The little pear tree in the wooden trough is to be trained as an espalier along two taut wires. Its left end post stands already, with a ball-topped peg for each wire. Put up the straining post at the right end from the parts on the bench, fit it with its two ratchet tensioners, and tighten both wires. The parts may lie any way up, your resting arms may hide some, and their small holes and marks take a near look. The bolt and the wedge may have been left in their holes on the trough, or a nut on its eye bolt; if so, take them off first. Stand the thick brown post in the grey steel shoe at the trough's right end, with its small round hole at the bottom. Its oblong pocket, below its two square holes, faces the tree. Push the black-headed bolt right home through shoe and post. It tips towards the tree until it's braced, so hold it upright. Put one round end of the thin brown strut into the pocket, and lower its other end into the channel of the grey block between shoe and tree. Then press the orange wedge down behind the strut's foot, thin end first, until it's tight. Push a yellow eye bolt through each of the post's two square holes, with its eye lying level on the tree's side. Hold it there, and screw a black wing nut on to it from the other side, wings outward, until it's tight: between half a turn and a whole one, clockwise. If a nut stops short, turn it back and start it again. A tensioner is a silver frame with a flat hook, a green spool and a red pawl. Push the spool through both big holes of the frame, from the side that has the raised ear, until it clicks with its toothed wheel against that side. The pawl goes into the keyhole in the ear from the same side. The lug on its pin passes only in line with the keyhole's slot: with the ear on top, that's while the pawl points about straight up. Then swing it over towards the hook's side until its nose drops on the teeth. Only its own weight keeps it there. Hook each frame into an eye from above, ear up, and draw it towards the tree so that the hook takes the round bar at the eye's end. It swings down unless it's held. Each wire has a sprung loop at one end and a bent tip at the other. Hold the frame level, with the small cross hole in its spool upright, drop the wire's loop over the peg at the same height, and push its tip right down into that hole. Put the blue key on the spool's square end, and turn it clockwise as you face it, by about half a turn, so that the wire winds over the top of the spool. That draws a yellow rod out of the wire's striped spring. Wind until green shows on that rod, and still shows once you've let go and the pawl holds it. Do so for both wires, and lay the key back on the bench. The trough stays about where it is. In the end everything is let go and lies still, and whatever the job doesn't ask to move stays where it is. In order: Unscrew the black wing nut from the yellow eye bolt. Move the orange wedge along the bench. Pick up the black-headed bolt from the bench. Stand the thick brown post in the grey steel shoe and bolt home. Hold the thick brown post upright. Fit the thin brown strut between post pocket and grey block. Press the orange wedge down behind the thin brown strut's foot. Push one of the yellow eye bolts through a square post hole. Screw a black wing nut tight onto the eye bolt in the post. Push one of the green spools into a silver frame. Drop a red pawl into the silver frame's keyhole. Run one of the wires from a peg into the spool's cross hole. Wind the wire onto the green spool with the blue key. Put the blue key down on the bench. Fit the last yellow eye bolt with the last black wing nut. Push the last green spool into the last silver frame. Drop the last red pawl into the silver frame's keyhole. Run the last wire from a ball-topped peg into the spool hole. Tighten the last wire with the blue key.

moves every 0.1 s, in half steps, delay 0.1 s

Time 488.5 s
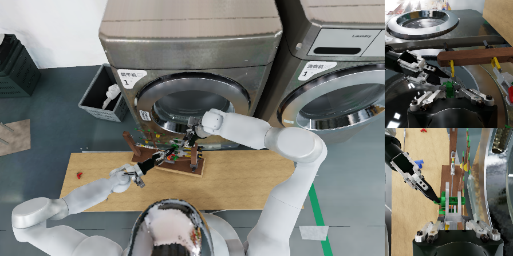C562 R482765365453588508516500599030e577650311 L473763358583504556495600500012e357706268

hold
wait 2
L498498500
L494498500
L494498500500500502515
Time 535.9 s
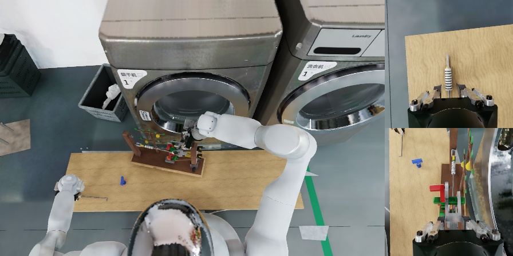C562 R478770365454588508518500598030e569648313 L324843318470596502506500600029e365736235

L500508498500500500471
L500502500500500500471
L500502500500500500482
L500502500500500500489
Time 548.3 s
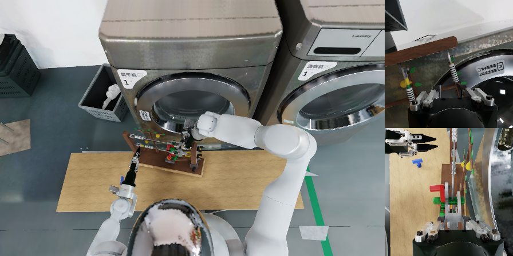C562 R478770365454588508518500598030e569648313 L425771363521496598523403492032e386750206

L475534488502524528506
L475534488502524528500e459468517
L475536488500524528505
L470530492500524526500
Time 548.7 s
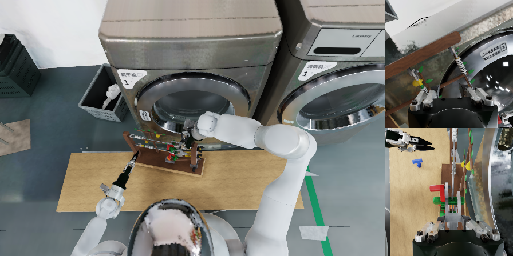C562 R478770365454588508518500598030e569648313 L421778359541502591541411483039e375741210

L472530492502524526506
L475532490502524528505
L475536488500524528506
L473532490502524526500
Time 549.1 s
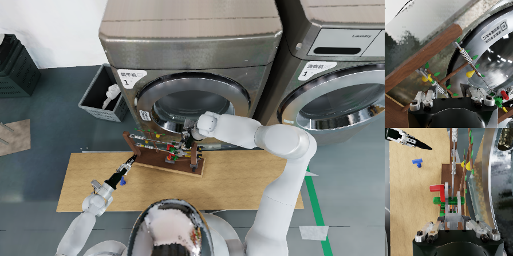C562 R478770365454588508518500598030e569648313 L417783357555508583553419473045e368735216

L475532488502524526506
L475534488500524528500
L475532490500524528506
L475530490502524526500
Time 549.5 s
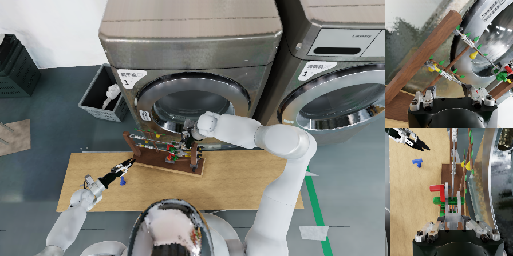C562 R478770365454588508518500598030e569648313 L413789354569521570562433459052e362729224

L475530490502524526505
L473530490502522526500
L472528492502522526506
L475530490502524526500
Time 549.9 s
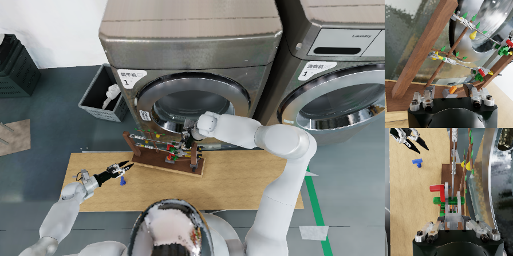C562 R478770365454588508518500598030e569648313 L409795351575534557565447446057e359726231

L475528490502524526506
L475528490502524526500
L474526492502524526505
L474526492502524526500
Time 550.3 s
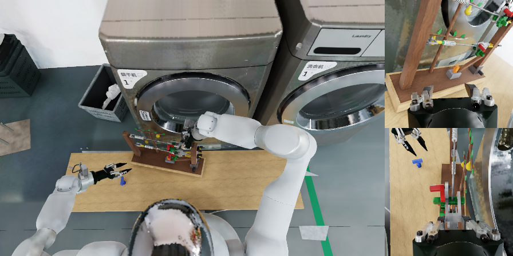C562 R478770365454588508518500598030e569648313 L405801348577548542562460432063e358724238

L477526490502524526505
L477526490502524526500
L477526490504524526500
L478524493504524526500
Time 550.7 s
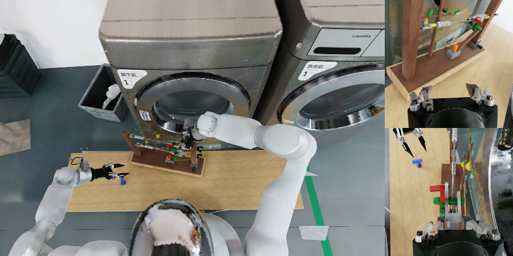C562 R478770365454588508518500598030e569648313 L400807346572562529555474421068e357723243

L479526491502524526500
L479524491502524526500
L481524491502524524500
L483524489502526524500
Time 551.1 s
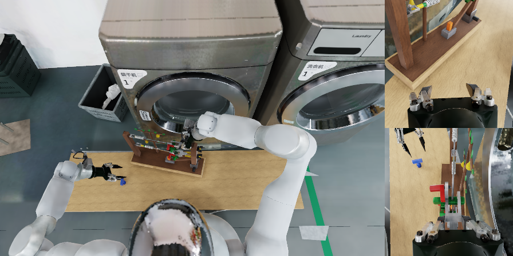C562 R478770365454588508518500598030e569648313 L396812343564574519545484412068e357722247

L483524491504526526500
L487524489504526526500
L487524491502526524500
L483524491502526524500
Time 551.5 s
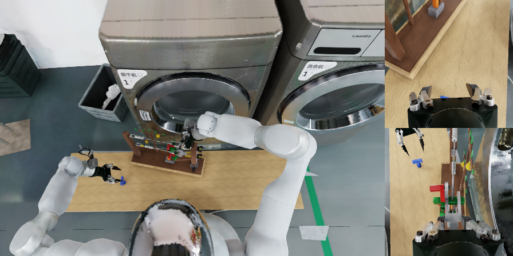C562 R478770365454588508518500598030e569648313 L392818340551586509529493405068e357721250

L487522491503524522500
L493518491503520518500
L496514496503516514500
L500508498501508508500
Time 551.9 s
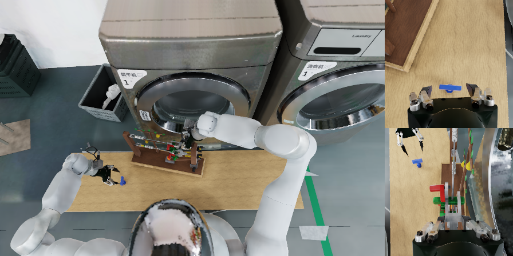C562 R478770365454588508518500598030e569648313 L388822338538593503515498401068e358720252

L500506500502508506500
L494508500501510510500
L496510498501510510500
L500508498501508508500
